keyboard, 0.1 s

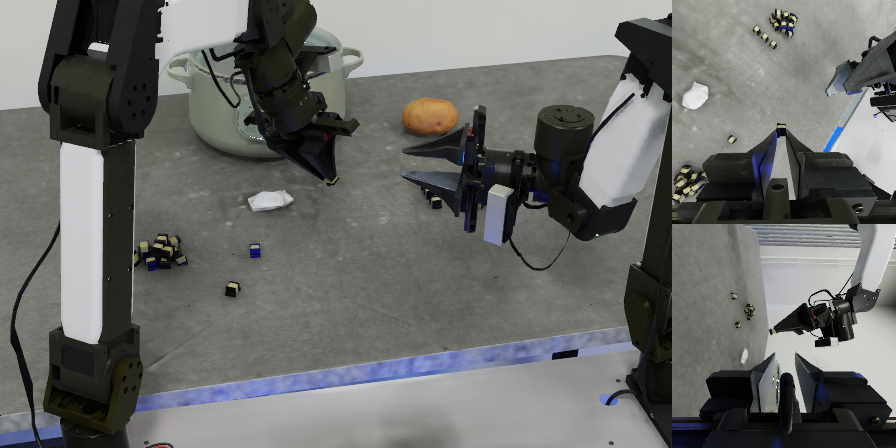R 90 589 1068, -98 -1 22, 0 -100 -1, 27. L -14 603 1071, 40 91 13, 73 -23 -64, 12. Camera 748, 0 53 85, 100 0 0

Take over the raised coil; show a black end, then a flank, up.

L> d1 r1 w1 i2 e1 l3 x12
